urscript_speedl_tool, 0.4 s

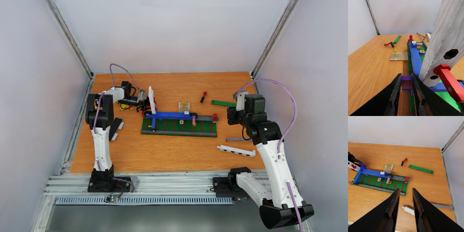R 257 667 436, -12 65 75, 99 1 15, 24. L -118 856 597, 97 25 -5, -6 3 -100, 21. Camera 944, 0 85 52, 100 0 0

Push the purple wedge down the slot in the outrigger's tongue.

speedl(in_tool([0.000, 0.000, 0.000, 0.00, 0.00, 0.00]), a=5) # right
rq_move(188) # right
speedl(in_tool([-0.002, 0.000, 0.004, 0.00, -0.01, 0.05]), a=5) # left
rq_move(229) # left
